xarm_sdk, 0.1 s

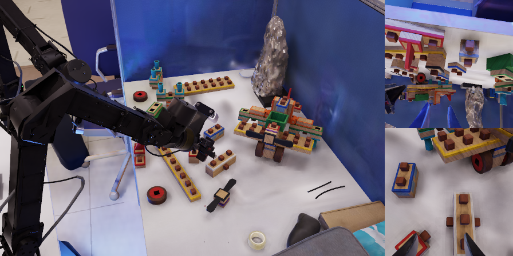R 489 -157 89, 73 27 -63, 35 -94 0, 46. L 297 25 119, 70 -20 -69, 15 98 -13, 20. Camera 161 -819 740, 31 71 -63, 92 -40 0
right.set_servo_cartesian([489.3, -157.3, 88.5, 179.5, -50.7, 20.9])
right.set_gripper_position(442)
left.set_servo_cartesian([296.9, 25.0, 118.8, -169.1, 45.6, 178.9])
left.set_gripper_position(189)

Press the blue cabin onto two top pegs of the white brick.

right.set_servo_cartesian([502.6, -129.8, 82.9, 179.8, -45.1, 19.7])
right.set_gripper_position(444)
left.set_servo_cartesian([296.9, 25.0, 118.5, -169.1, 45.6, 178.8])
left.set_gripper_position(198)
